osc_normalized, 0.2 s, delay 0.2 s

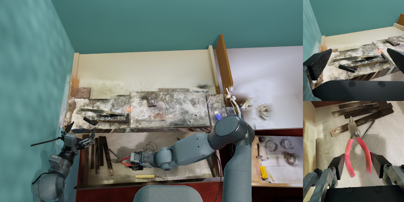R 334 166 -155, 13 64 -75, 99 -10 9, 51. L 423 339 164, 94 -24 -26, -25 -97 -1, 101. Camera 29 27 1190, 45 2 -89, 1 -100 -1

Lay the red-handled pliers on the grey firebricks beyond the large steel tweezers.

[0.012, 0.003, 0.012, 0.000, 0.000, 0.000, 0.80, 0.000, 0.000, 0.000, 0.000, 0.000, 0.000, -1.00]
